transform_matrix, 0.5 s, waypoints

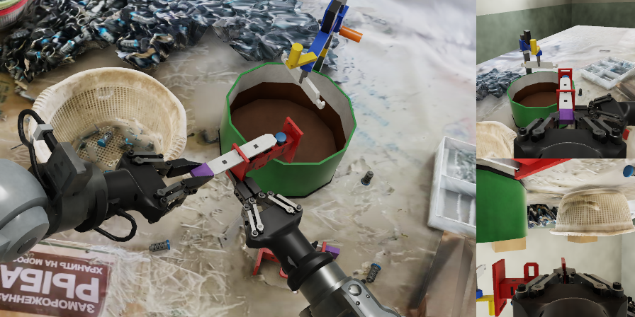R 451 63 155, 87 50 0, -50 87 0, 5. L 415 116 211, 46 -78 -43, -87 -50 -1, 22. Camera 9 197 851, 55 -17 -82, -9 -99 14
right matrix: -0.002 -0.498 0.867 0.451 0.003 0.867 0.498 0.063 -1.000 0.004 0.000 0.155; gripper: 0.005
left matrix: 0.202 -0.866 0.457 0.415 -0.375 -0.500 -0.781 0.116 0.905 -0.013 -0.425 0.211; gripper: 0.022

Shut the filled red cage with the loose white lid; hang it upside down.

right matrix: 0.000 -0.498 0.867 0.449 0.001 0.867 0.498 0.067 -1.000 0.001 0.001 0.155; gripper: 0.000
left matrix: 0.209 -0.866 0.454 0.420 -0.372 -0.500 -0.782 0.106 0.905 -0.005 -0.426 0.211; gripper: 0.000
